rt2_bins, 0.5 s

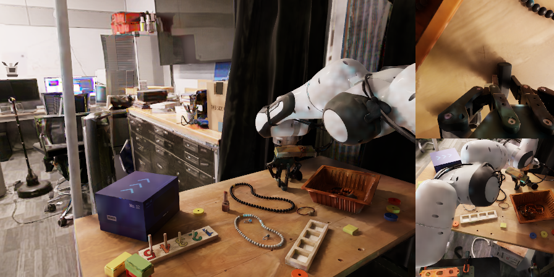R 654 -417 18, 1 0 -100, 67 75 0, 19. Camera 128 478 466, 70 -67 -25, -69 -72 -3

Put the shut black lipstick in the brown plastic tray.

0 119 122 184 127 126 124 255
